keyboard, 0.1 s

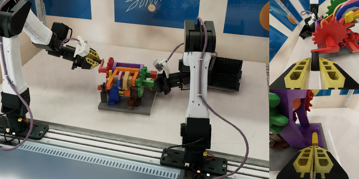R 57 720 1213, -93 32 18, 20 4 98, 0. L -151 629 1245, 94 35 4, -16 53 -83, 17. Camera 756, 0 52 85, 100 0 0

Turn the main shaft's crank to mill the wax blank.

L> a2 r3 s10 k2 x17
